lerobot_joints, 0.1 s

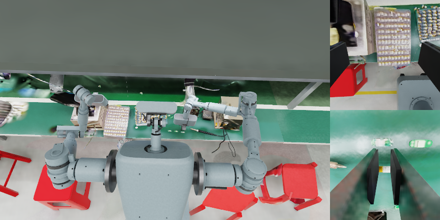R joints 29 76 -12 -74 77 70 -111, 463 -172 33, 1 1 -100, 7 100 1, 14. L joints -13 70 101 119 135 147 -35, 447 380 338, 32 0 -95, -2 -100 -1, 88. Camera -193 -29 1359, 52 0 -85, 3 -100 2
{"right_j1.pos": 28.7, "right_j2.pos": 76.2, "right_j3.pos": -12.2, "right_j4.pos": -74.4, "right_j5.pos": 77.3, "right_j6.pos": 69.8, "right_j7.pos": -111.3, "right_grip.pos": 15, "left_j1.pos": -12.9, "left_j2.pos": 70.2, "left_j3.pos": 101.2, "left_j4.pos": 118.8, "left_j5.pos": 135.2, "left_j6.pos": 147.3, "left_j7.pos": -35.1, "left_grip.pos": 100}

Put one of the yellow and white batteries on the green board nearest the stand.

{"right_j1.pos": 28.6, "right_j2.pos": 76.0, "right_j3.pos": -12.6, "right_j4.pos": -75.4, "right_j5.pos": 77.0, "right_j6.pos": 69.5, "right_j7.pos": -110.4, "right_grip.pos": 11, "left_j1.pos": -12.6, "left_j2.pos": 70.0, "left_j3.pos": 100.9, "left_j4.pos": 119.0, "left_j5.pos": 135.1, "left_j6.pos": 147.2, "left_j7.pos": -34.9, "left_grip.pos": 100}
